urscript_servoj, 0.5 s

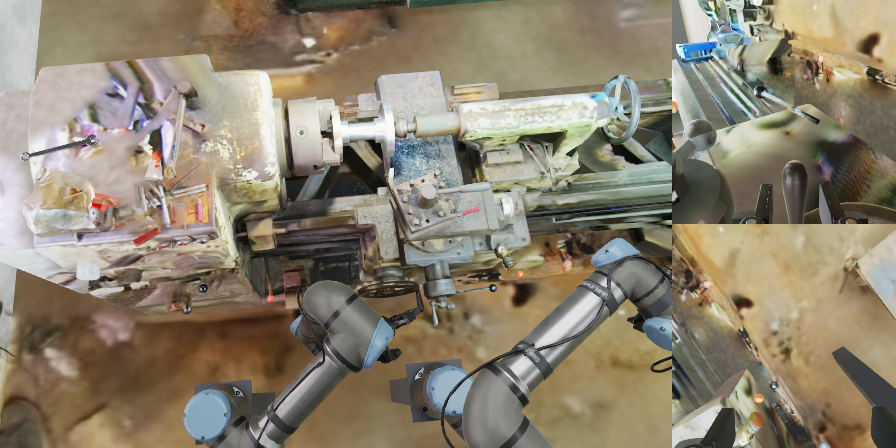R joints -144 -83 -92 -94 92 66, 154 -738 109, 0 1 -100, -87 50 0, 87. L joints -140 -162 -119 74 78 109, 241 -282 -358, 37 -81 -46, 0 50 -87, 34. Camera 24 -16 1410, 29 -3 -96, -10 -100 0
servoj([-2.5170, -1.4573, -1.6131, -1.6429, 1.6009, 1.1466]) # right
rq_move(0) # right
servoj([-2.4447, -2.8315, -2.0810, 1.2970, 1.3549, 1.9002]) # left
rq_move(157) # left

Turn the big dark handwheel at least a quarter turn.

rq_move(1) # right
servoj([-2.4435, -2.8432, -2.0276, 1.2520, 1.3535, 1.9010]) # left
